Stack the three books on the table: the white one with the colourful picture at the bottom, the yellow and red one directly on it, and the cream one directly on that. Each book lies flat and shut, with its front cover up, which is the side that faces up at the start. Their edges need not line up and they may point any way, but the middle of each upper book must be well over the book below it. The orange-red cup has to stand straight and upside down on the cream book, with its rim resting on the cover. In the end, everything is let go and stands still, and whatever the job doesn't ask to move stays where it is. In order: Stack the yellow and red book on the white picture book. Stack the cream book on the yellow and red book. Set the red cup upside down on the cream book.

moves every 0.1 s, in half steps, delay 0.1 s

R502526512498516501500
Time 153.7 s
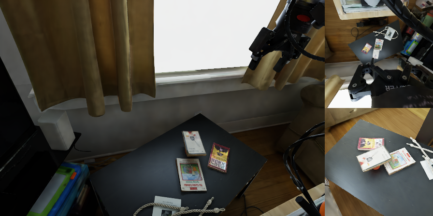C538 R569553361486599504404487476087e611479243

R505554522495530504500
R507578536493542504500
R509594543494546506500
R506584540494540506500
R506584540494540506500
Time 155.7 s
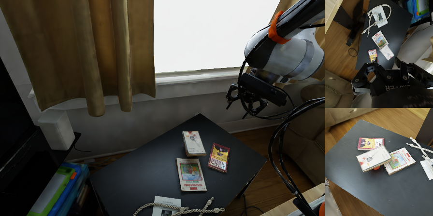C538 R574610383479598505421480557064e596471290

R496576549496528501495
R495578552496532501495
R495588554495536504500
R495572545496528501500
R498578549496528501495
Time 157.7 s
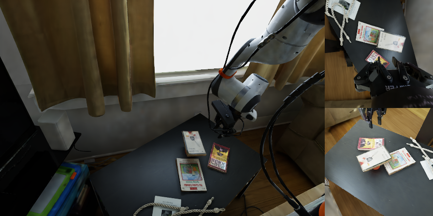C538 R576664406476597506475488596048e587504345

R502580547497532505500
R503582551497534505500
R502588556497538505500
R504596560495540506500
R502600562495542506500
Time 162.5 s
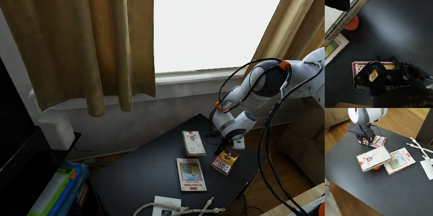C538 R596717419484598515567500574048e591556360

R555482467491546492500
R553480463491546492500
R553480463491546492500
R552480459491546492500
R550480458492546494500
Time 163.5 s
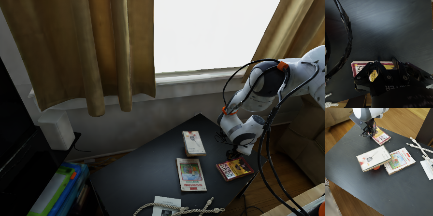C538 R614717407497600510595500530048e591555360

R527480446490548503500
R523480445490548503500
R518480444490548503500
R513480448491544505500
R510480451491542505500
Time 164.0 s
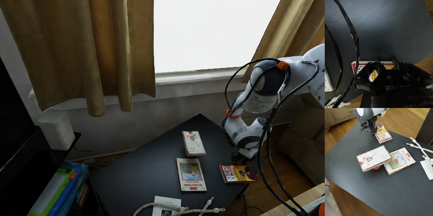C538 R621717397501600505600499503048e591554360

R507480456493536504500
R504480459493534504500
R499484469497522505500
R497486478499512504500
R490480488497506505500
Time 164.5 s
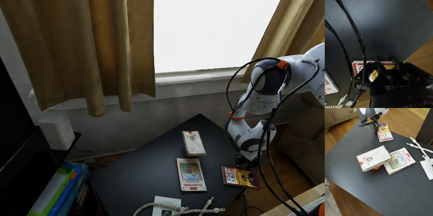C538 R624717390501600501599499485048e591552360

R486474496497504505500
R491450505
R499426511501502502500
R501430510
R497444503
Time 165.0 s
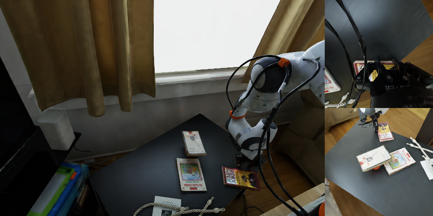C538 R624714391502600501599498484048e590550360

R494462495
R493476492
R493484492
R494486494
R495486497
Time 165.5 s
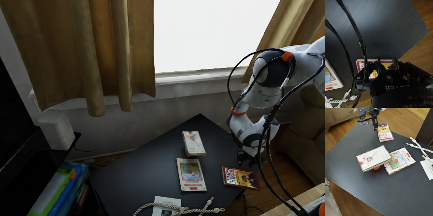C538 R624710391502600501599499484048e590545360

R496488499
R496490501
R498496501
hold
hold
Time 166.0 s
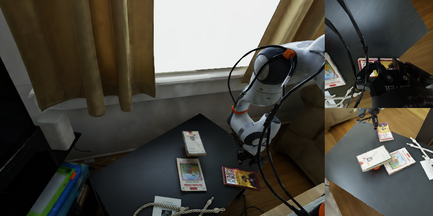C538 R623708391500600501599500483048e589543360

R502504499
R502504501
R501504502
R501504502
R501504502
R501504502
R501504502
R501504502
R501504502
R501504502
R501504502
R502504501
R502504501
R506492498509502487500
R509482501514502479500
R506480498516502476500
R513482481516498485500e452504494
R520486483516498491500e438504490
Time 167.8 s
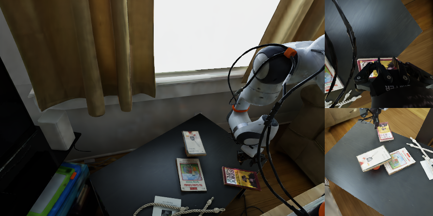C538 R624706390508600506598494481048e588543360

R534484475524494495500
R541492462522490512500
R550498443521488527500
R553502434514488538500
R557504434512490545500
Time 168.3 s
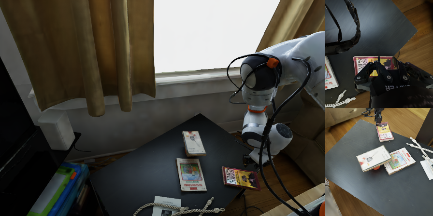C538 R629705385501598518599502484048e581544358

R551504441509488550500
R541502450508488552500
R533502457506488553506
R528506460505488551506
R521514466503490549506
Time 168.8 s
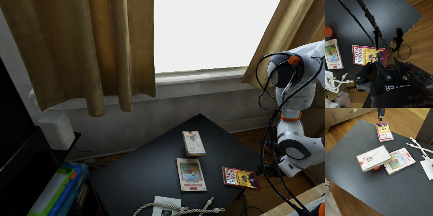C538 R639707374468593520594534491052e603544360

R521522473501490550500
R518528478498490549500
R519532482498490549500
R517534487498490549500
R514536491498490549500
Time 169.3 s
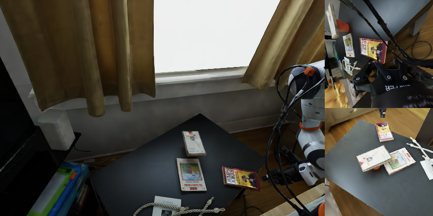C538 R642708367439578515578562496055e622553357

R512532498498492536500e583580458
R509530503500492534500e579580451
R504526507500492535500
R501520516502494533500
R501522516502494533500
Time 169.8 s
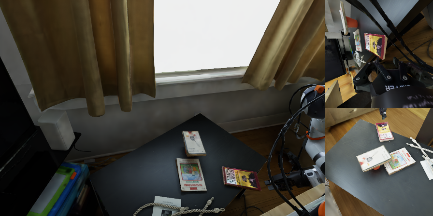C538 R642711363421561508561579497055e636566350

R495524516500494535500e563596426
R493522519502494533500e560596421
R499520523505498524500
R508514525506502513500
R510508524508504506500
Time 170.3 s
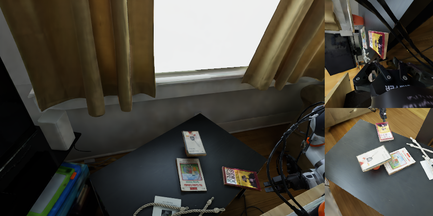C538 R641714361411546502546589496055e644579341

R508500525507502504500
R504496526507502504500
R503496524507502504500
R506498519507504502500
R505500509505504503500
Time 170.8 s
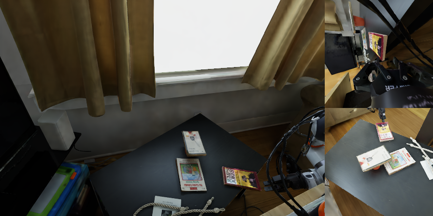C538 R641715364410544502544590497055e645582339

hold
hold
hold
hold
hold
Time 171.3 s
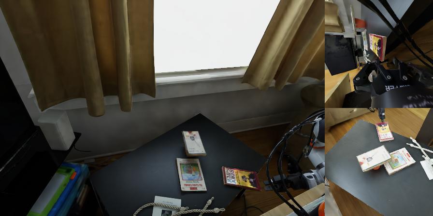C538 R642715364410543505543590498055e646583337

hold
hold
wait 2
R483504499501496498500
R468508499501494496500
R449508499501496496500
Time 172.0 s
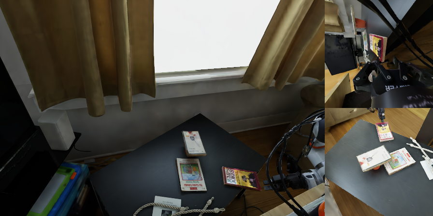C538 R641715365410543504543590498055e646583338

R439508498
R436506496502500493500e488456529
R439502498502502493500e494448527
R456496501503504495500
R474494504503506497500
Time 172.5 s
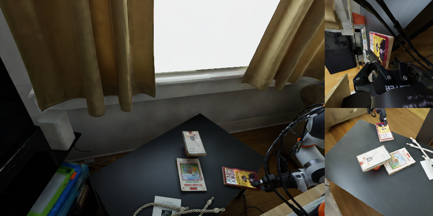C538 R630718365410543501543590499055e642582341

R490488501503506497460
R498482501503506495460
R501474498503504495460
R501466498505504494460e521440508
R499460498505504494468e524434509
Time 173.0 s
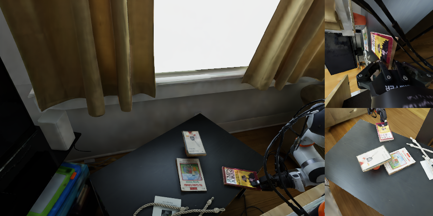C538 R627717365409542502542591498030e642579342

R499458498505504494472
R499454496504504493473
R500454494502502493475
R500450492501502491477
R501448491501500489478
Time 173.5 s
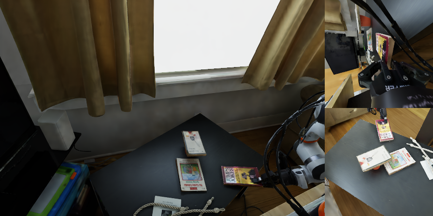C538 R626709366409541503541591499021e644571343

R500446485501500489480
R496446480500498487482
R502438487501500489484
R509426495500502494485e502406508
R507434496501502496485e505422503
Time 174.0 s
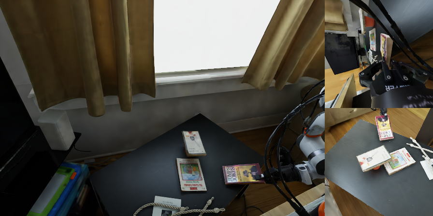C538 R626700366409542503542591499015e644561346

R505450496501502496485
R500466492
R496480489
R496486489
R499488490
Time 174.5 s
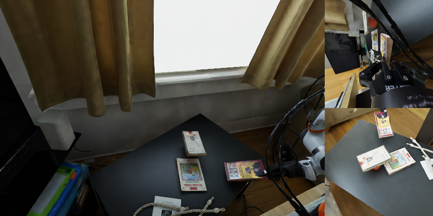C538 R627694367410543503543590499015e645555346

R498488494
R497488497
R498492499
R498496499
hold
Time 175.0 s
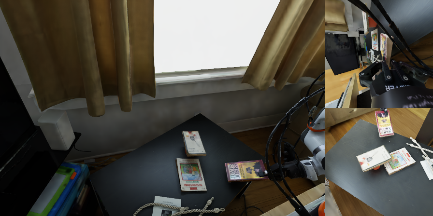C538 R627693366410544503544590498015e645552346

hold
R500504500
R501504502
R501504502
R501504502
R502504501
R502504501
R502504501
R502504501
R502504501
R502504501
R502504501
R502504499
R500504500
R499504498
R499504498
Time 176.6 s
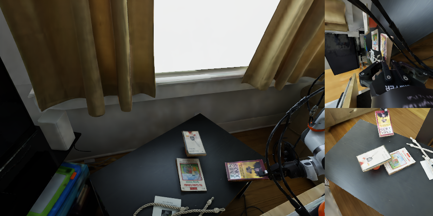C538 R627693366410544504544590499015e645552346

hold
hold
hold
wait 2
R482492497495492504490
R467486493491484505490
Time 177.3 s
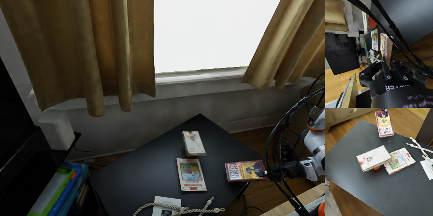C538 R627693366410544503544590499015e644552346

R437486492490478507490
R412488493488478508490
R400490493488478508490
R393492487489480505490
R394492480489484505490
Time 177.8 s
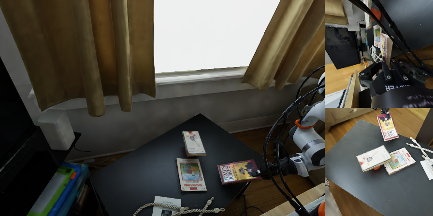C538 R616693365409541491541591501015e639553349

R395492478491486505490
R425494481492490502490
R426496483494494500490
R424496484494494500490
R411496481494496500490
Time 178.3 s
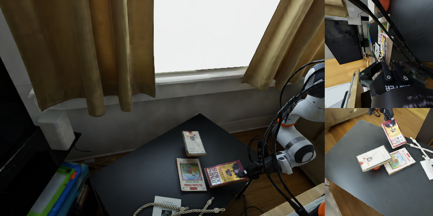C538 R599692363409537481537593501015e631553354

R426496485
R421494482498502499490
R417492481501506498490
R412490479503510497490
R405490477507514496490
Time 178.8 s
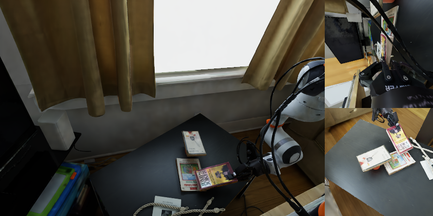C538 R585694361409534479535594501015e627553355

R403490477511518495490
R425488479509516495490
R436498488511520495490
R444510500511524495490
R449522518508520493490
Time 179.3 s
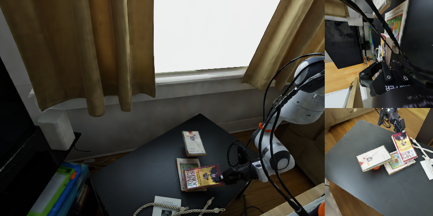C538 R569696359407536490536593502015e624553356

R452530529502514493490
R459530536500508494490
R464530540501506496490
R470532538499504496490
R473536533497504497490
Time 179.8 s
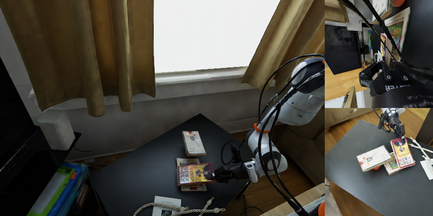C538 R562699364407537495537593503015e623555357

R477532526495504497490
R479528519495504497490
R485518511495504497529
R489508505495504497529
R496508499496504499529
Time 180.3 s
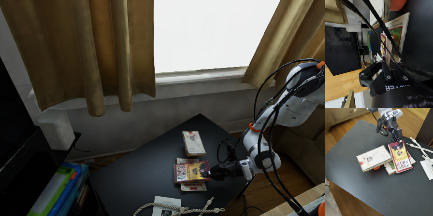C538 R560702369407537495537593503024e621559357

R498508494496502501520
R511514495496502501510
R522520495
R535522498
R544522499
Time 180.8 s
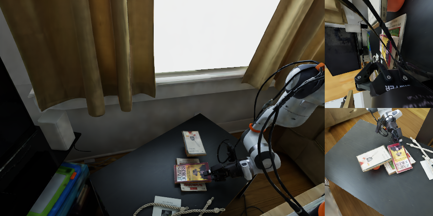C538 R562704369407538496538593503044e621560357

R552494492495500504500
R558466484495500504500
R557444489496502501500
R554428498
R534434496
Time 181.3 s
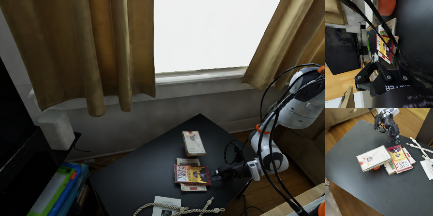C538 R572703370407537497537593503044e625560356

R516446491
R504462484
R495474478
R495480478
R497484482
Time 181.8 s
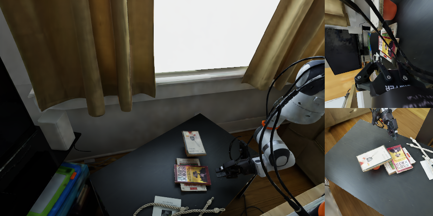C538 R575698370407537497537593503044e626555356

R500488492
R501492498
hold
hold
hold
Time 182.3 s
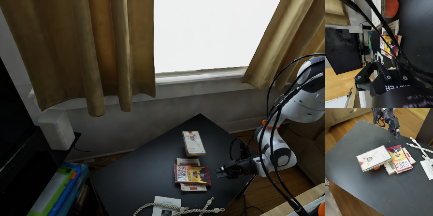C538 R575696369407537496537593501044e626552356

R500504500
R500504500
R501504502
R501504502
R506494513505512509500
R511486524505522517500
R516480554507532523506
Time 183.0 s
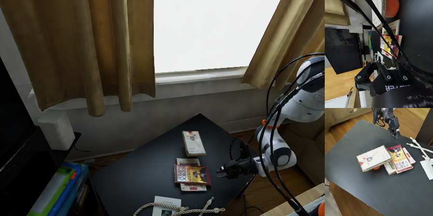C538 R574695369407536496536593501044e627552356

R522480579510540526506
R518490578511536522505
R513496590511534522504
R507500598508532520500
R504502603508532520500
